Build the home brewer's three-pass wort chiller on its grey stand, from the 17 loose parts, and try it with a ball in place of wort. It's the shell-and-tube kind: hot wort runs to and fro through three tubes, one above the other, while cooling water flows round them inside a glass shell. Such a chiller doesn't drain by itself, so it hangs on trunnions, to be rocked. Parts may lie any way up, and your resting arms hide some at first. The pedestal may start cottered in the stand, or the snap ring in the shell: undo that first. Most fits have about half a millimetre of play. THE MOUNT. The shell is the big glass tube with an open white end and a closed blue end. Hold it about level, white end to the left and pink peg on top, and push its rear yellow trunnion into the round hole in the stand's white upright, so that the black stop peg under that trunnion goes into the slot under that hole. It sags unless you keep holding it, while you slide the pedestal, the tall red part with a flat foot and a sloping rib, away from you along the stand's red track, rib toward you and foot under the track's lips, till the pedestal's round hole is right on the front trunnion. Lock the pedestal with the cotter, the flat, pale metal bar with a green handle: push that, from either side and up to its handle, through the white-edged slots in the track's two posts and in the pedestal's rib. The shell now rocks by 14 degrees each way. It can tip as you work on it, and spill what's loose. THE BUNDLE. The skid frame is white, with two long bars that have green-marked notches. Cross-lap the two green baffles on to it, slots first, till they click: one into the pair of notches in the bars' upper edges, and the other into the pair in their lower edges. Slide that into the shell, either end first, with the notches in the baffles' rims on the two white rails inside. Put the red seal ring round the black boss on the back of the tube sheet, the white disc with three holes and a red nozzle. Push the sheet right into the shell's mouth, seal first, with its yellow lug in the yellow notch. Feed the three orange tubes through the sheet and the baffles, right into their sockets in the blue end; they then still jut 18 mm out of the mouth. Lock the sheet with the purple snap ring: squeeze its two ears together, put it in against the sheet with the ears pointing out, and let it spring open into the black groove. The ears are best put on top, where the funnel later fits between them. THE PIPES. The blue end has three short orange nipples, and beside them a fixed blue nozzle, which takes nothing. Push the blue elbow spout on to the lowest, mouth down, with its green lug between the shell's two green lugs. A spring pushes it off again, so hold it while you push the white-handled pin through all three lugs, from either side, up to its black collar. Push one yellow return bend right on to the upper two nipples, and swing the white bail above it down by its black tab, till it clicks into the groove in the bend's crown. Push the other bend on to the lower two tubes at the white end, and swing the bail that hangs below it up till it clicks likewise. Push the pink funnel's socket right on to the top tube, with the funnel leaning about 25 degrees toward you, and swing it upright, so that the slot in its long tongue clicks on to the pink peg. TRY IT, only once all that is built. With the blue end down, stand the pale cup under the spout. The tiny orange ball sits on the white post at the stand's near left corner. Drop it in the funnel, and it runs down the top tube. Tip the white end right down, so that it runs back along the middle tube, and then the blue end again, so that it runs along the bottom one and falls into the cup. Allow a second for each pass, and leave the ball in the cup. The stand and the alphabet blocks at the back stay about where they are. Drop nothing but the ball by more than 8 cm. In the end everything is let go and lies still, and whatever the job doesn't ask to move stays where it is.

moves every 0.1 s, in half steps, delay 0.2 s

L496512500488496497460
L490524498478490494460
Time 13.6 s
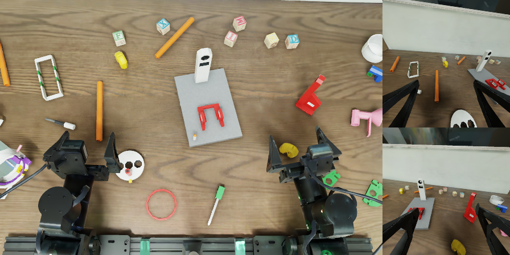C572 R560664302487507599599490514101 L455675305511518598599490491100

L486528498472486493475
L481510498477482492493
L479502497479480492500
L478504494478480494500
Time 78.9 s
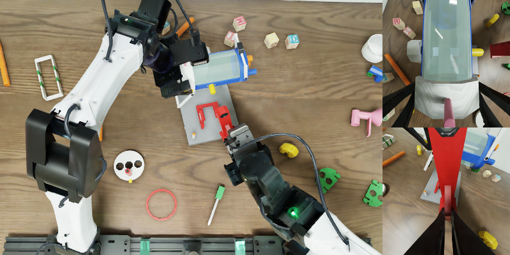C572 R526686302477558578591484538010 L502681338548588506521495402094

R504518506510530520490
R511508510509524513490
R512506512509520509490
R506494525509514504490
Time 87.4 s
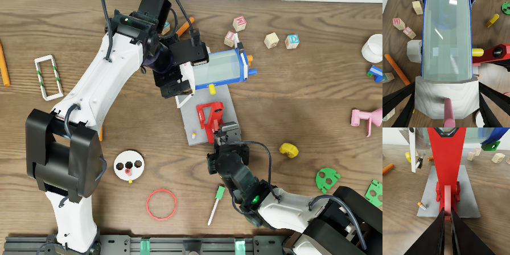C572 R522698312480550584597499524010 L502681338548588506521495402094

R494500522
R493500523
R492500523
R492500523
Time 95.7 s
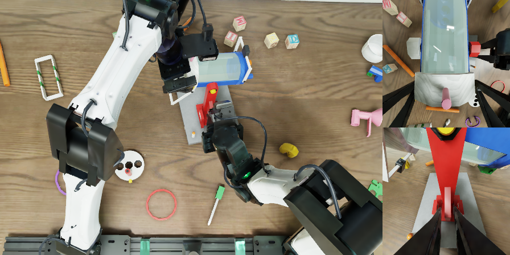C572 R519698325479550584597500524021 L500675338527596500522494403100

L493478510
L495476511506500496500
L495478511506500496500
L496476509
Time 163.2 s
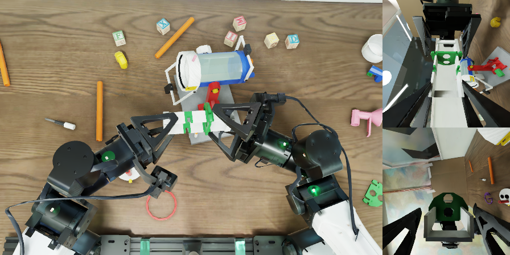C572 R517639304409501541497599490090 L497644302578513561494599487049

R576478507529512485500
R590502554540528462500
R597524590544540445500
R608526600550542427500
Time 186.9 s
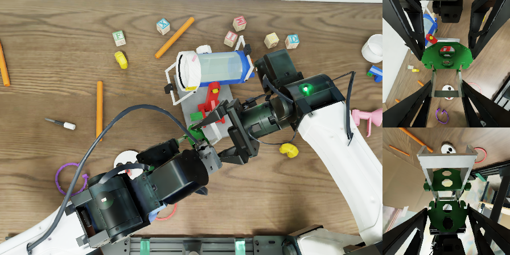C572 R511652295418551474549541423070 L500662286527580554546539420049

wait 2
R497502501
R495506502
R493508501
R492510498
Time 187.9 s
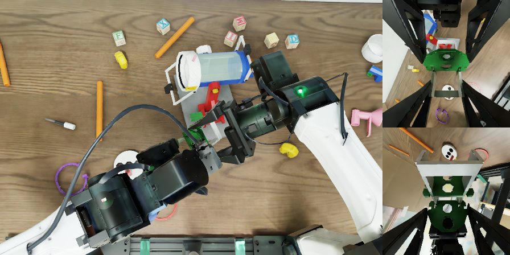C572 R509654296417550475549542424070 L500662286527580554546539420049

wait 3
R498504499
R496506500501502498490
R494508499
R494508499
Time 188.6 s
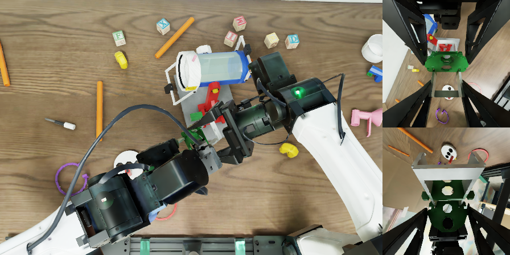C572 R509655296417550475549542423070 L500662285527580554546539420049

R494508499
R493510501
R493512501
R493514501 L504498500
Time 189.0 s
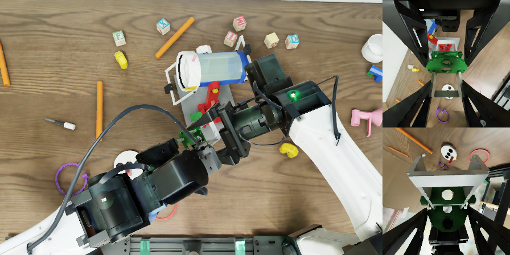C572 R507657296417550474549541423070 L499662285526580554546539420049

R493516501 L506496501
R493516501 L504496500
R495510497
R496510498 L504498497
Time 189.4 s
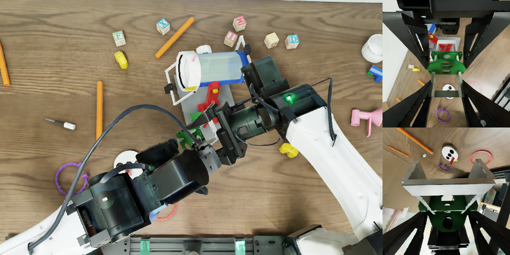C572 R506658296417549475548542423070 L499662286525580554546540420049

R498510499 L505498498
R499510497501500494490 L505498498
R499510497501500494490 L505498498
R498510499501500494490 L505498498
R498510499 L505498498
R498508499 L505498498
R499510497 L505498498
R498508499 L505498498
R498508499 L505498498
R498508499 L505498498
R498510499 L505498498
R498506499500500496490 L505498498
R498504499501500498490 L505498498
L505498498
R499504497 L505498498
R499504497 L505498498
R499504497 L505498498
R499504497 L505498498
R499504497 L504498497
R499504497 L504498497
R499504497 L504498497
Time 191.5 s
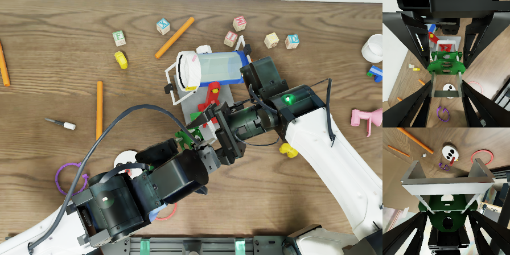C572 R506658297417549475548542423070 L499662286525580554546540421050

L504498497
R499504497 L504498497
L503498499
hold
L503498499
R499504497501500498524
R499502497501500498524 L504498497
R499502497501498498519
R503496504 L475514501498496513490
R505496504 L474512508500494513490
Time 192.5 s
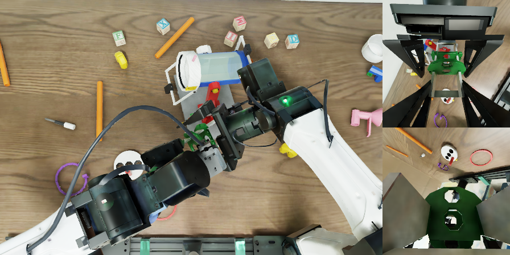C572 R505659296417550474549541423092 L504660285533578553546536419050

R505496504 L480508510502494510490
R502494505 L485504508503496508490
R501494507 L489502510504496506490
R499494506 L491502509504496506490
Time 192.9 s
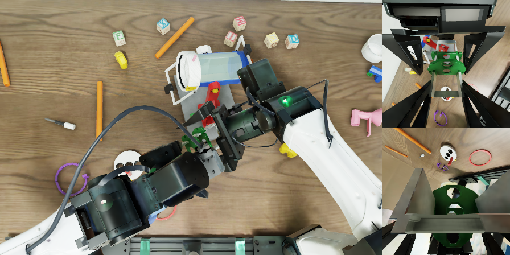C572 R505659295418550474549541423092 L502662284530580552545536418050

R499494506 L494502508
R500494504 L496502505
R500496504
hold
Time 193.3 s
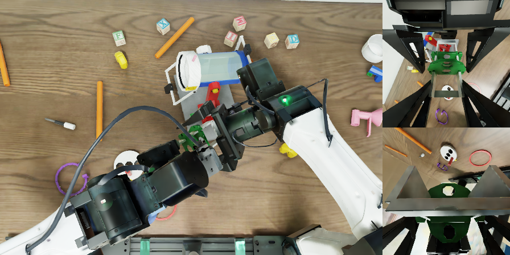C572 R505659296417550474550542424092 L500661285528579554546538420050

hold
hold
hold
hold
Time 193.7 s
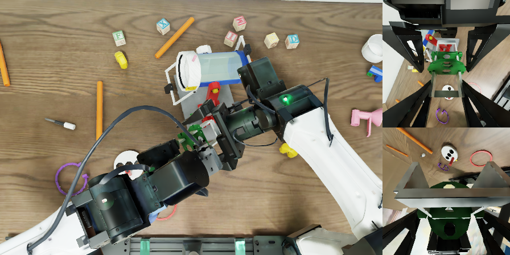C572 R505659296417550474549542424092 L500662285527580554545539420050

R515482510504502502500
R532464522508502502500 L500500500
R556426518519502511500
R573400506528502520500
R577398497550504535500
R572398492578504546500
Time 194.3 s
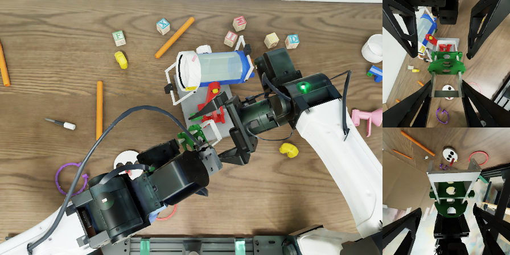C572 R515651298416550478545540420092 L500662285527580554545539420050

R561430502600500541500
R552468511610498530500
R546518533616496508500 L488504512493510510490
R548548543613496491500 L475506524484520519490
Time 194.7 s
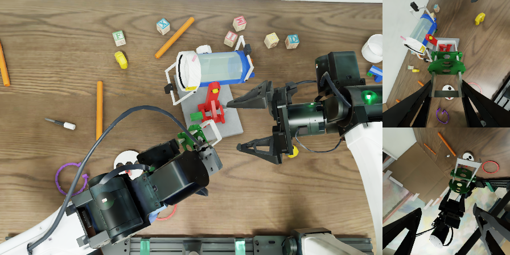C572 R528637302407538505530580448092 L500662285527580554545539420050

R547558540609498481500 L457506544474536527490
R548560538607500475500 L449504556465550528490
R550556530606502468500 L437506576461552517490
R551554524604504463500 L435508591461552503490
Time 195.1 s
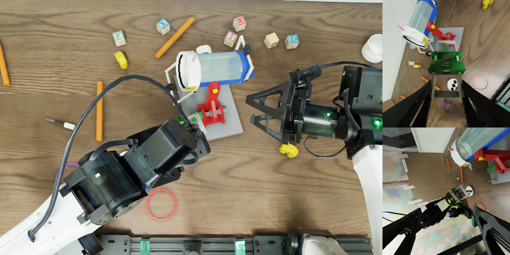C572 R537642311410532530536593507092 L488662294515589543537535414050

R551550518602504458500 L426512595467546485490
R552548511599506454500 L423514596474540470490
R548542501600506452500 L439514606487536439490
R542536491598504451500 L458514622501530410490
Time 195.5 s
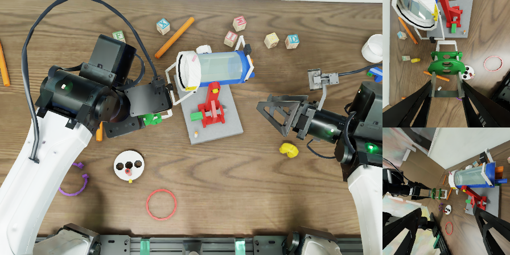C572 R547648315419524553556558559092 L465665314519596519529513405050

R535534483584506454500 L514518593503522400490
R528532482572506455500 L565512564504516398490
R519536483549504466500 L603492527503516428490
R512540488532504475500 L607488504499514455490
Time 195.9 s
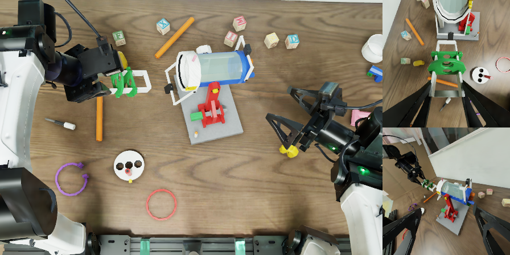C572 R553652313426514566567514573092 L459671331551584517529502404050

R503534488515502487500 L579492491494510475490
R500526491505500494500 L553500486489506481490
R499520493 L530502488490502484490
R497518492 L523502489492500485490
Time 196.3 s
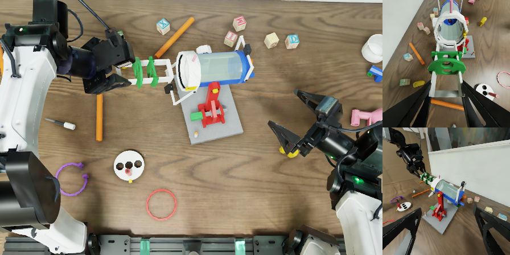C572 R554655312428512568568496573092 L470670333562576516523502403050

R497516492 L523504489492500485490
R497516492 L523504489492502485490
R496512494 L520502490493502488490
R497506496 L514502493495502491490
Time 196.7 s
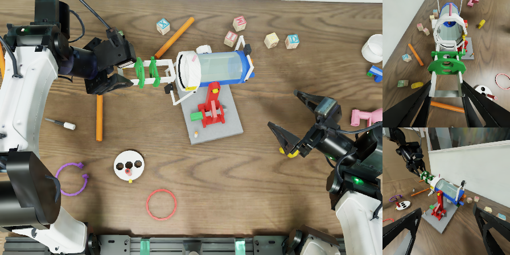C572 R554657312428513568568496573092 L471669332565575516524500403050

L510506494
L504506497
hold
hold
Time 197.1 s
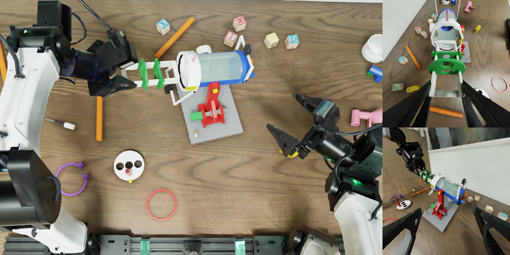C572 R554657312428513568568496573092 L473670331568572513523496403050

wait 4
L510502502
L520504505
L527508504
L527512504
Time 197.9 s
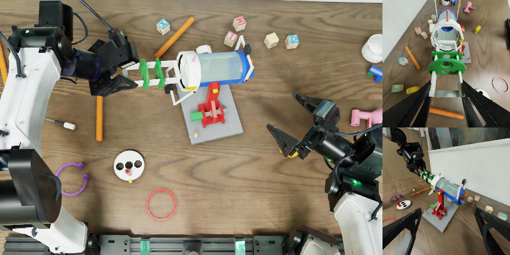C572 R554657311428513568568496573092 L475670332568572514522498403050

L525512503495496502490
L522514504495496502490
L522514504494494504490
L522516506494494504490
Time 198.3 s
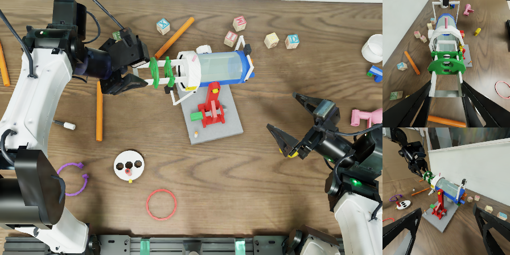C572 R554657312428513569569496573092 L480670333569571514521498402050

L522516506496494505490
L522518506495494506490
L522518506495496506490
L521518508495496506490
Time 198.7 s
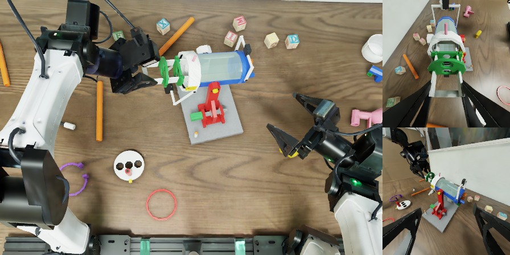C572 R554657312428513569569496573092 L485671334569571514521498402050

L515516510496494505490
L514510509497494505490
L504506506498494504490
L496506503497494505490
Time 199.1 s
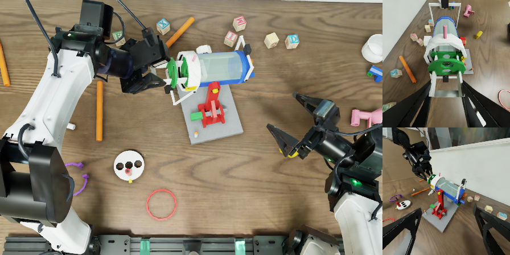C572 R554657312428513569569496573092 L490673335569571513521497402050

L494506504497496505490
L495508502499496506490
L494506504
L493506501
